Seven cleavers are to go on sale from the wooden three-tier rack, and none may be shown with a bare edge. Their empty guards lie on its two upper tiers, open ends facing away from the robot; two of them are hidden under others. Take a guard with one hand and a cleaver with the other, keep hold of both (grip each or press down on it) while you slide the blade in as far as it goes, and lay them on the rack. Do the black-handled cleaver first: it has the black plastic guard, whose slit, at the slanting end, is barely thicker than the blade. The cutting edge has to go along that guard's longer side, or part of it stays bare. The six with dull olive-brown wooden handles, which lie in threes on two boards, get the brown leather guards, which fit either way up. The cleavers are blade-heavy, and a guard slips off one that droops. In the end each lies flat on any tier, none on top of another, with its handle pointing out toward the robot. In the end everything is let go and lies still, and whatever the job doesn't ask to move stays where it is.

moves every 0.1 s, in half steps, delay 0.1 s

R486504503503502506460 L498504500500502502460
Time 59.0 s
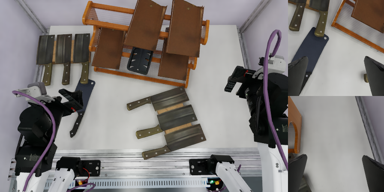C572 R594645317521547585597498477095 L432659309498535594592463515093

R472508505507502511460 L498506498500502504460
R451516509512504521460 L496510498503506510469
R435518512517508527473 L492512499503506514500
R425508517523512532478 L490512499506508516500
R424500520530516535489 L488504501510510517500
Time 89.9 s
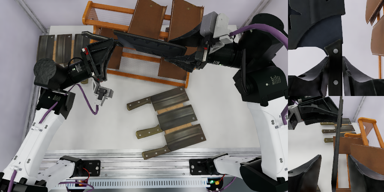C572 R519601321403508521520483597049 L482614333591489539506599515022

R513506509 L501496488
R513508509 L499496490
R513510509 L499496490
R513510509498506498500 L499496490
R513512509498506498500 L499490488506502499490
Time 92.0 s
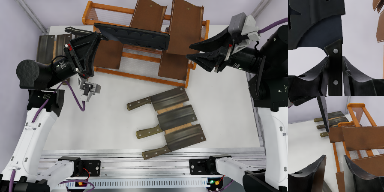C572 R535606323407505536536498593030 L470609336588484544510598516022

R476526539475548533500 L456452524498484482490
R468532541475550537500 L456450526500482482490
R466532544476550539500 L456448526500482482490
R466534542478552540500 L458450526500484482490
R468532541480552542500 L460454526500484482490
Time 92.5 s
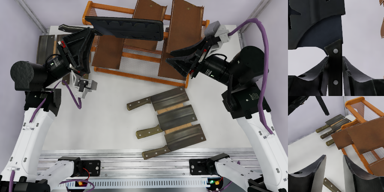C572 R520619325414499552550527583030 L466605337585479548516598514022

R490514537489546533500 L464460524501486486490
R492510537491546533500 L468466523501486486490
R490512537491546535500 L470468523501486488490
R491520535493540529500 L472470523501486488490
R479538532487538529500 L472470523503488490490
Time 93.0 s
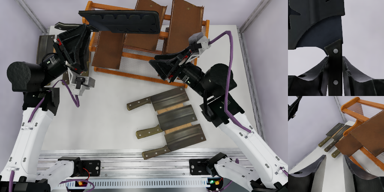C572 R509625325424491565555545571030 L464603338583477550520597513022

R480546540485542532500 L474472521503488492490
R486544538487540527500 L476472520503488492490
R479552530485540530500 L476472518503488492490
R483548534485542532500 L476472518503490492490
R491538533489540531500 L475472516503490494490
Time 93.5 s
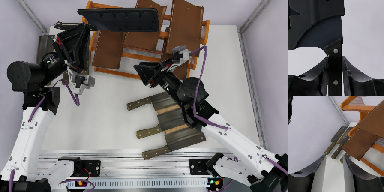C572 R499633326433489574556559559030 L464603339583476551520597513022

R485548530487540531500 L477472516503490494490
R485552528487542533500 L477474516503490494490
R492542525489540529500 L477474516503490494490
R488552521487538531500 L477476516503490494490
R490554523485540532500 L477476516503490494490
